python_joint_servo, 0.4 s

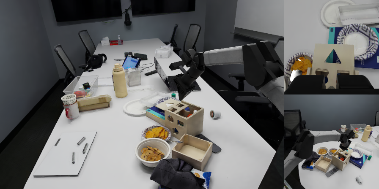R joints -19 142 128 -40 -16 -12, 566 -152 185, 62 8 -78, 0 -100 -10, 0. Camera 82 549 618, 67 -61 -42, -70 -71 -8
arm.servo_j([-0.327, 2.486, 2.226, -0.694, -0.274, -0.205])
arm.gripper.move(0.000)

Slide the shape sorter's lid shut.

arm.servo_j([-0.331, 2.652, 2.491, -0.795, -0.185, -0.188])
